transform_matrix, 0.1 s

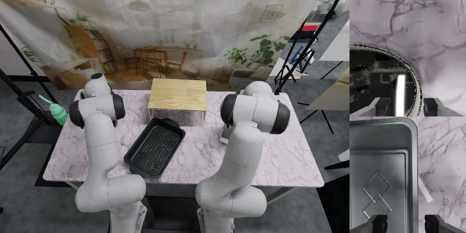R 503 -438 82, -8 3 -100, 90 -42 -9, 41. L 647 465 39, -2 0 -100, 99 15 -2, 35. Camera -180 -26 1122, 57 2 -82, 4 -100 0
right matrix: 0.421 0.903 -0.082 0.503 0.907 -0.420 0.028 -0.438 -0.009 -0.086 -0.996 0.082; gripper: 0.041
left matrix: -0.149 0.989 -0.023 0.647 0.989 0.149 -0.003 0.465 0.000 -0.023 -1.000 0.039; gripper: 0.035

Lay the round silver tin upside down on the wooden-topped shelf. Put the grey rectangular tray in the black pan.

right matrix: 0.413 0.907 -0.078 0.510 0.911 -0.411 0.038 -0.440 0.002 -0.087 -0.996 0.062; gripper: 0.042
left matrix: -0.148 0.989 -0.002 0.658 0.989 0.148 0.001 0.469 0.001 -0.002 -1.000 0.022
